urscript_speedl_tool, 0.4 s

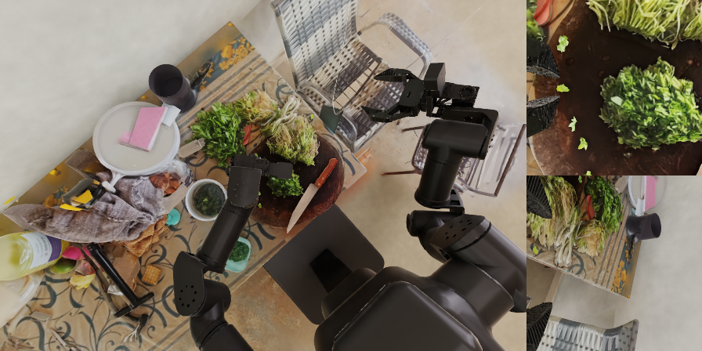R 295 751 297, -75 56 34, 43 2 90, 95. L -39 953 75, 1 100 1, -12 1 -99, 24. Camera 1027, 0 100 6, 100 0 0

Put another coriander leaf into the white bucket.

speedl(in_tool([0.000, 0.000, 0.000, 0.00, 0.00, 0.00]), a=5) # right
rq_move(0) # right
speedl(in_tool([0.001, 0.000, 0.041, 0.00, -0.01, 0.00]), a=5) # left
rq_move(205) # left
